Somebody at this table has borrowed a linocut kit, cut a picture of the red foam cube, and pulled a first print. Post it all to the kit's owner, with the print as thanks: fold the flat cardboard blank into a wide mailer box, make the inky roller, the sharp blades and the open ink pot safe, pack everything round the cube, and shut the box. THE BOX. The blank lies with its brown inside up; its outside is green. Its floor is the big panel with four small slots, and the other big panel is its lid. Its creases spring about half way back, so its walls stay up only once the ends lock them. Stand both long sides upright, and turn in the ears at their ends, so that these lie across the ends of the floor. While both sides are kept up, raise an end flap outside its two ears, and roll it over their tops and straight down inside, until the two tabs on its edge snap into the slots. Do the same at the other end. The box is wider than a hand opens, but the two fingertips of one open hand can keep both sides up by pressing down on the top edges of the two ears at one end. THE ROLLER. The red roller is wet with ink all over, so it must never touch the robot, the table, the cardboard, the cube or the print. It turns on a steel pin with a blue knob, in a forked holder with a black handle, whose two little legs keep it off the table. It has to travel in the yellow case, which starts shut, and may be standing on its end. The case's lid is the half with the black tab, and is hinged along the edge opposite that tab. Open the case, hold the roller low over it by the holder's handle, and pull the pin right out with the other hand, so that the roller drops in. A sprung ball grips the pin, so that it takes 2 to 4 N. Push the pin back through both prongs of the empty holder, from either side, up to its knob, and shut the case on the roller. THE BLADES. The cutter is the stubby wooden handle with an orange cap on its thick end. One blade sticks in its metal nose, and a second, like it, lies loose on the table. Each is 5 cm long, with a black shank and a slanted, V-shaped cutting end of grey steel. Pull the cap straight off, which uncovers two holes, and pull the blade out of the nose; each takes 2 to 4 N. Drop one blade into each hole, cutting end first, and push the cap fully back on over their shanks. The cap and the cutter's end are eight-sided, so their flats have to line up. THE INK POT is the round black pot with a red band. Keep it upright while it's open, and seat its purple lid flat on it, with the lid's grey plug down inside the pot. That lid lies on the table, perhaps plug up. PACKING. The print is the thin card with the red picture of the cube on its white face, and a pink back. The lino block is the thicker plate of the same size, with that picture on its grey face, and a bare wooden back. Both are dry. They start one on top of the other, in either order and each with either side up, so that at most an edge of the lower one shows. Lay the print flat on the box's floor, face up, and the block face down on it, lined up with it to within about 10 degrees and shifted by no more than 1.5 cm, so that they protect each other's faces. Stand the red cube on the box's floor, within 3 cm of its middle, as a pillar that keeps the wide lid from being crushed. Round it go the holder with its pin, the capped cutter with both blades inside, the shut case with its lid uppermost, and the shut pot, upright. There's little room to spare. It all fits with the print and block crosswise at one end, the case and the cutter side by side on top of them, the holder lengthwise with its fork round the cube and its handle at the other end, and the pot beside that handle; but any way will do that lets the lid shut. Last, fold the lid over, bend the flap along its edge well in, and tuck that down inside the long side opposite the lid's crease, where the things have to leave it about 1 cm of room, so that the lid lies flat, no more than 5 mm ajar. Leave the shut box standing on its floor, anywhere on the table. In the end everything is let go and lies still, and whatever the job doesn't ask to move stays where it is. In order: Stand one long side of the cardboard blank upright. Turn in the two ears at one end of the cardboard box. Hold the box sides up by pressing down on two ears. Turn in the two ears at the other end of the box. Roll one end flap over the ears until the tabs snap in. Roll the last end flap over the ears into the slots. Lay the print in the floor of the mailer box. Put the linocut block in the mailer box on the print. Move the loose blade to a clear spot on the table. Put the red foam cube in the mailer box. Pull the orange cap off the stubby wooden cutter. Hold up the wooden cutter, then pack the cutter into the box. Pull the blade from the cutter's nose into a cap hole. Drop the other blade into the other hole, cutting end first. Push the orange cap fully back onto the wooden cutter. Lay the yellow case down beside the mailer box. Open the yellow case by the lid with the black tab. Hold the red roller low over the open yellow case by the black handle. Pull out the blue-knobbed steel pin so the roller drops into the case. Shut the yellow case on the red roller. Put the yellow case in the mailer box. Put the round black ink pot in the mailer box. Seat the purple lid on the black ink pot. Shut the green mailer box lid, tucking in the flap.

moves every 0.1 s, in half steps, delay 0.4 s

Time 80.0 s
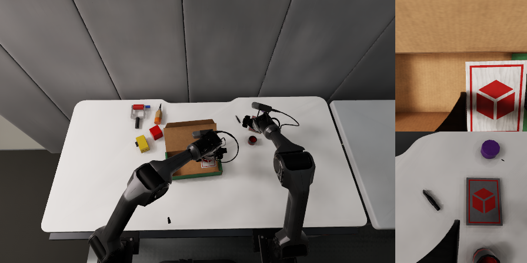C561 R574742393516587547595500468085 L513741349497599516599501515063

L497544500
L500550500
L501550501
L500550500500504500500
L500546500
L499540501
L499536501
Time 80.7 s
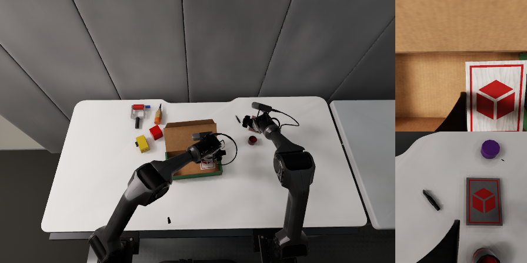C561 R574742393516587547595500468085 L512748349496599516599502514063

L497534503
L496534501
L496532501
L496530501
L496526501
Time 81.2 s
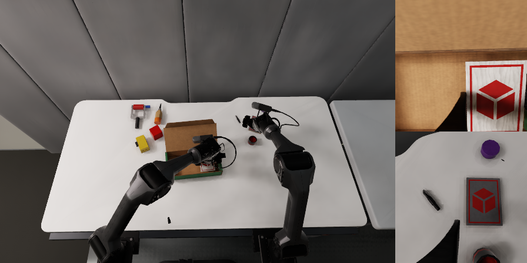C561 R574742393516587547595500468085 L513752349496599517599502513063

L494522503
L494518503
L494516503
L494516503
L494516503
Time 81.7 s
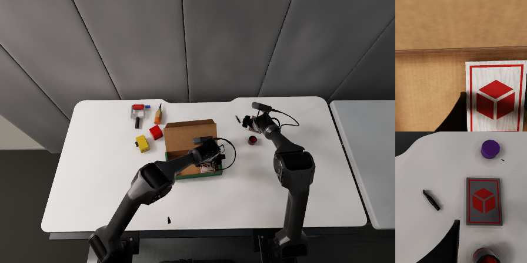C561 R574742393516587547595500468085 L513754349496599517599502512063

L494514503
L496510501
L499504501
hold
hold
hold
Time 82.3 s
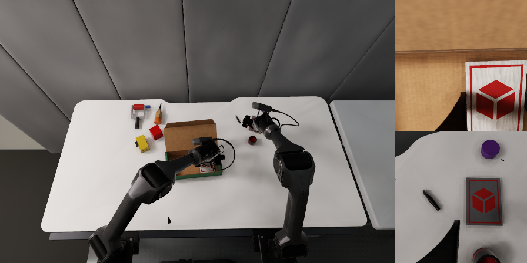C561 R574742393516587547595500468085 L512756349496599516599502513063

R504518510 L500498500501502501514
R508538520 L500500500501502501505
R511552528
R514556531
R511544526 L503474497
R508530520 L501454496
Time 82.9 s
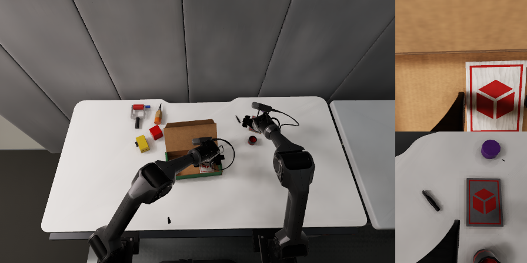C561 R574744395516587547595500468085 L512757349496599517599502513072

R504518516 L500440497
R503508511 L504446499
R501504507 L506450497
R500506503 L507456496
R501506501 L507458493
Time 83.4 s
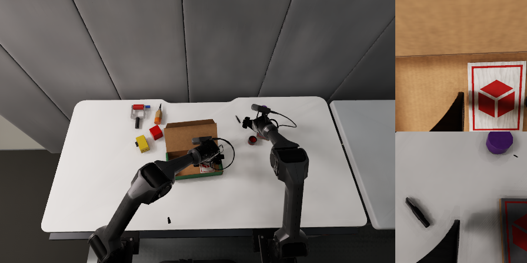C561 R576753399516587547594500467085 L511752350495598517599503513069

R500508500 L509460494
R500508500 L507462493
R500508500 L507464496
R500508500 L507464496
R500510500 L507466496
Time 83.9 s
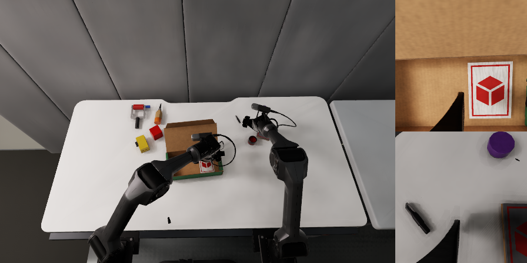C561 R576753400516587547594500467085 L511747350495598518599503512069

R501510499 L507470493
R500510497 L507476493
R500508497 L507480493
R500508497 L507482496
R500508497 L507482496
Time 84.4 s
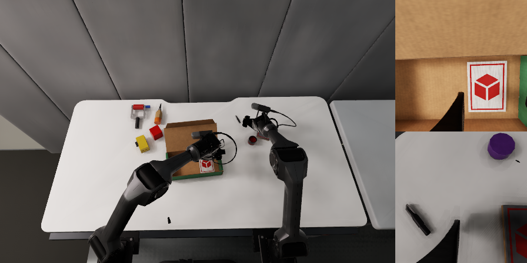C561 R576753401516586548594500467085 L511743350495598518599503513069

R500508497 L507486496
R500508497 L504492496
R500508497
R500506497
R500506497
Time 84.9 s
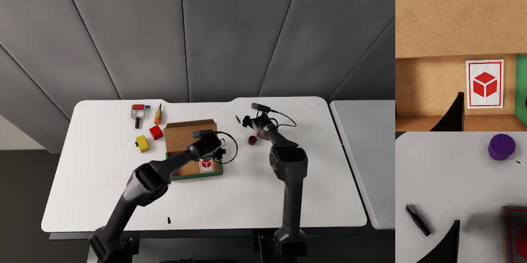C561 R576753401516586548595500468085 L512741350496598517599502512069

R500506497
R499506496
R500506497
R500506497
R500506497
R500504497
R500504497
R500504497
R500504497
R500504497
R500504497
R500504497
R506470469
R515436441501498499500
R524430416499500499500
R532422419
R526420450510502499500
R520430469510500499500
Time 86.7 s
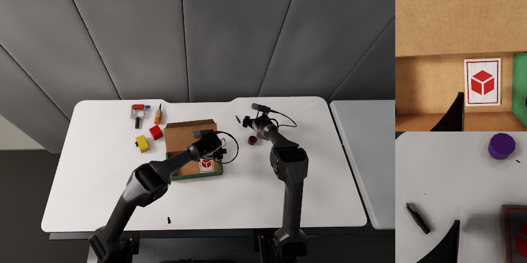C561 R578753393516588545595499468085 L512741349496598517599502512069

R510442493510500499500
R504450507510498499500
R500454514510498499500
R500454514510498499500
R500456514510498499500
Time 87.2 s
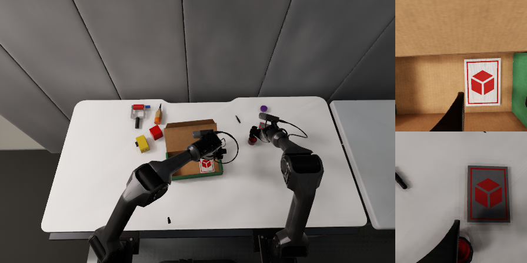C561 R582748381517589542594498466085 L512741349496598517599502512069

R500456514510498499500
R500464511510498499500
R498478507506500500500
R499490504
hold
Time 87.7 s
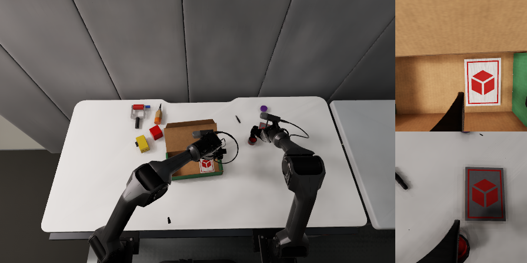C561 R582745382516588544594499467085 L512741349496598517599502512069

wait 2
R504518513
R508534523
R508532523
R510536521
R510532521
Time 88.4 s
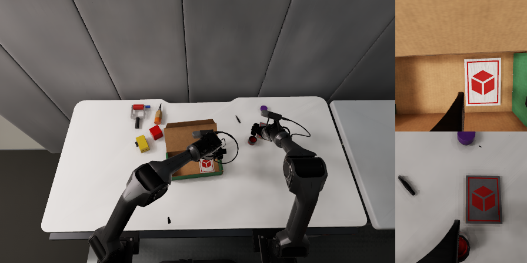C561 R582742383516587546594500467085 L512741349496598517599502512069

R510532521
R510528519
R507524516
R507522516
R505520514
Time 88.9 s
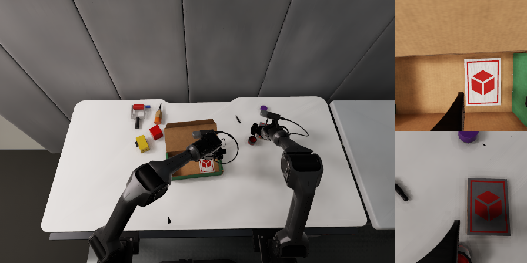C561 R584749387516587546595500467085 L512741349496598517599502512069

R507520513
R505518511
R507516510
R506512509
R503508506
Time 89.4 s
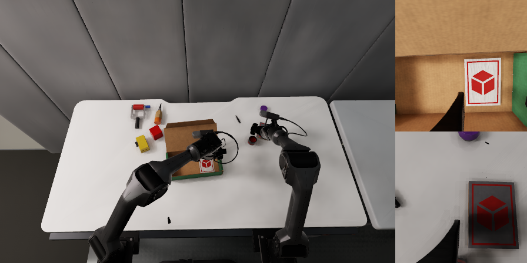C561 R584753389516587546595500467085 L512741349496598517599502512069

R503506506
R503506503
R503504503
R503506503
R503504503
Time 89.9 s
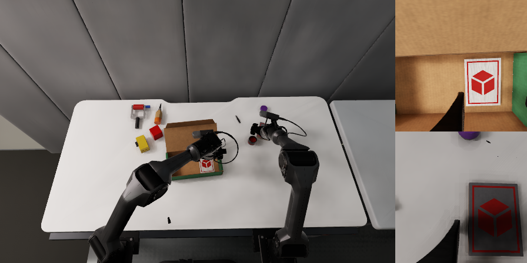C561 R585754390516587546595500467085 L512741349496598517599502512069

hold
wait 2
R500500500501500499465
R500500500501500499465
R499502499501500499479
R497502497499498499488
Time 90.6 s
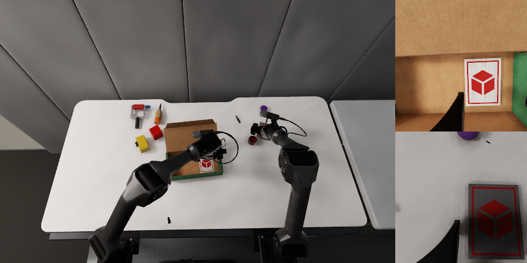C561 R585755391516587546594500467085 L512741349496598517599502512069

R496504496497498500488
R496504496497498500488
R496502496
R499502496
R499502496
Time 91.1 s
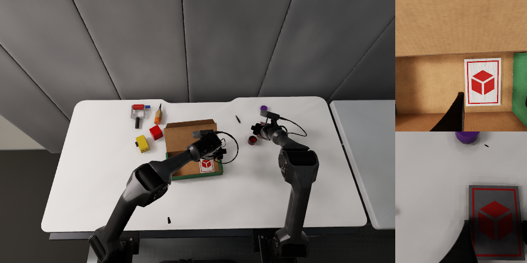C561 R586754391517586547594500467063 L512741349496598517599502512069

R499502496
hold
hold
hold
hold
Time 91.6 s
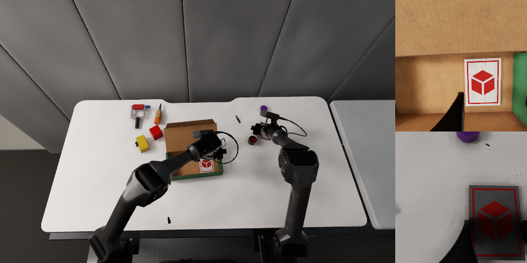C561 R585754391517587547594500467063 L512741349496598517599502512069

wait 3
R492456494504518516490 L492470491485488481518
R482410490508534531490 L485440484471478461518
R448388484509538547490 L479418478461470446509
R418382482509536552490 L473410481459466440500
R396398473505530557490 L476410481460464439500
R383412466500526561490 L480410483463464436500
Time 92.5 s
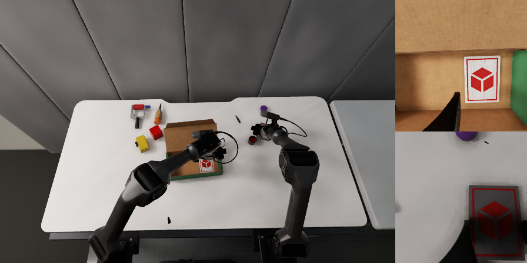C561 R584751388515588544591504460063 L512737347503599511598495517085

R380416463498520564490 L480410497469462436500
R380414463495518566490 L480410511473460434500
R382412464493516568490 L478416532476458435500
R379410464492514569490 L477420545477456436500
R379410464492512572490 L475424560480454436500
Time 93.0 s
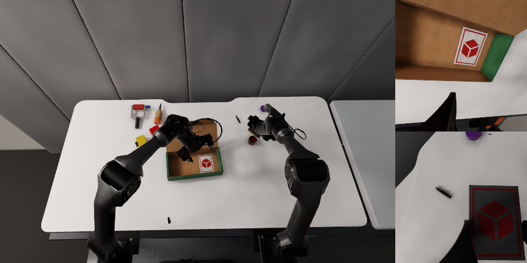C561 R565732382491589544571537440063 L507717343544589490581465548086

R380410463492510572490 L473426567483452436500
R379408461489506572490 L475432566487454440500
R379406461487504573490 L478438563490458446500
R380406460486502575490 L484452549495470460500
R380404457485500576490 L485464537496478470500
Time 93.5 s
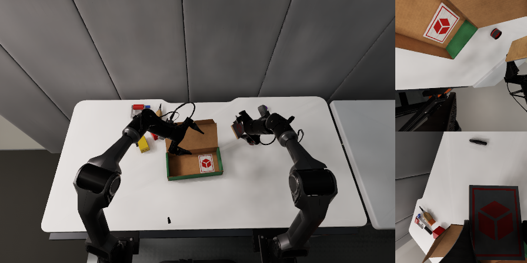C561 R540716373453579540540559430063 L502700353580560497541449575086

R392410463486498569490 L491478522499488484500
R403416469488496562490 L494488514500492492500
R428434478492498547490 L496496507
R449448485494498534490 L496498507
R473468492497500520490 L496498507
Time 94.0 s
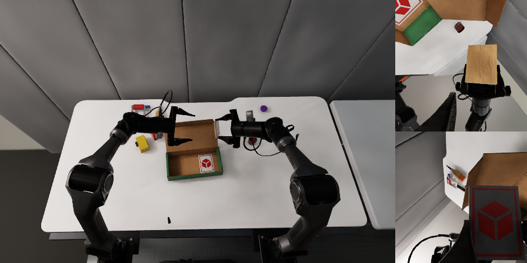C561 R516699364421551534506561421063 L499690362592537513509446584086

R487478498500500511490 L496498507
R494488500 L497498506
R496490501 L499498504
R497490500
R497490500
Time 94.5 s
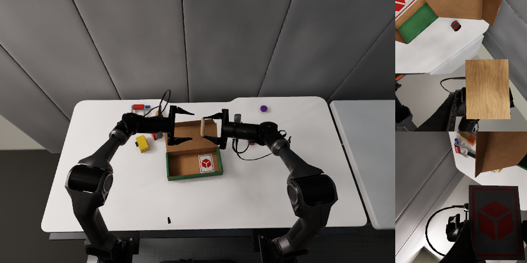C561 R506691361411534531494557418063 L499690362592536514508446584086

R497490500
R499492501
R499494501
R500494503
R500494503
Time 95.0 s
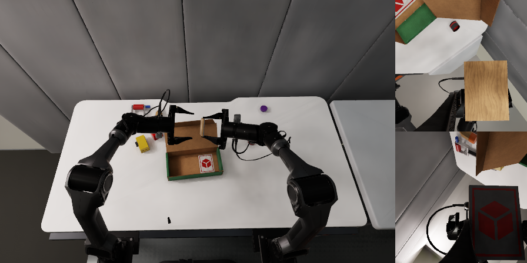C561 R505691361411533531493557418063 L499690363592535515507446584086

R500494503
hold
hold
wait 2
L514506503
L525510506
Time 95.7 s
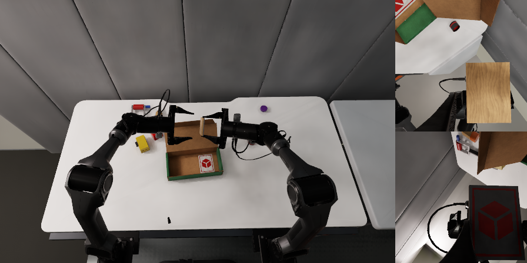C561 R505690361411533531493558419063 L498690363592535515507446584086

L532512508
L535514505
L527510502
L524510502
L521510502
L524510502
L524510502
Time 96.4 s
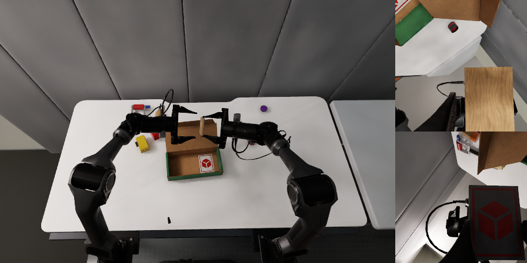C561 R505690361411533531493558419063 L502691364592536516506446584086

L523508500
L520508500
L516506499
L513506499
L510504499
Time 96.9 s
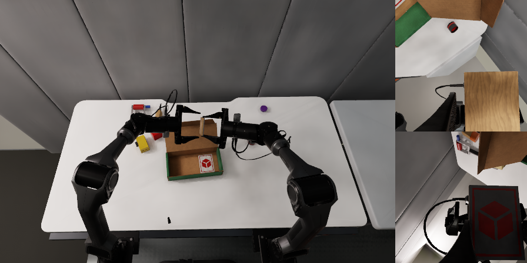C561 R505690361411533531493558419063 L505692365592536516506446584086

L509504497
L509504497
L510504496
L507504496
L504502499
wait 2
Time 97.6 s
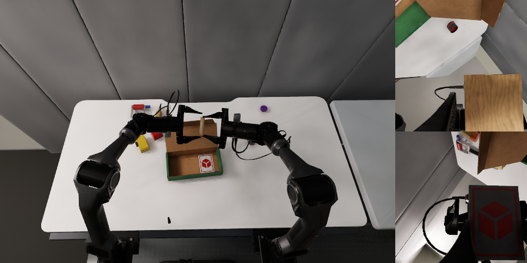C561 R505690361411533531493558419063 L507693365592536516507446584086

L500500500500498500466
L500500500500498500466
L500500500500498500479
L499500499500500500489
L499500499500500500489
